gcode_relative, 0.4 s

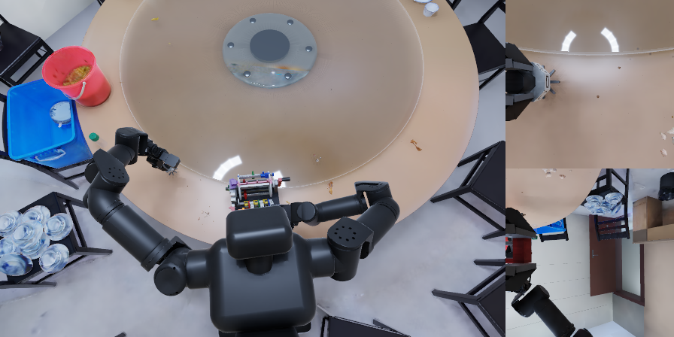R 183 70 199, 12 99 0, 1 0 100, 30. L 464 390 121, -4 -6 -100, -86 52 0, 26. Camera 10 4 1258, 33 -1 -94, -9 -100 -2

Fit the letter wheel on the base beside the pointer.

T1 G91 G1 X0.0 Y0.0 Z0.0 A0.0 B0.0 C0.0 S0.0
T2 G91 G1 X-22.4 Y-13.1 Z63.1 A-8.8 B5.4 C12.7 S0.0
